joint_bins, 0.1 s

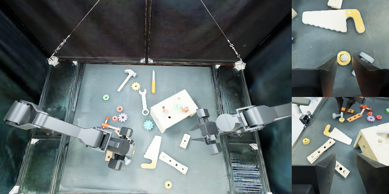R joints 34 47 43 -41 0 0, -53 -210 185, -15 69 -70, 98 21 0, 33. L joints -33 98 58 -20 0 1, -112 74 57, -14 -48 -87, -96 29 -1, 26. Camera -158 2 889, 37 -1 -93, 0 -100 1

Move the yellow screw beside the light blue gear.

128 128 128 128 128 128 100 128 129 128 129 128 128 70
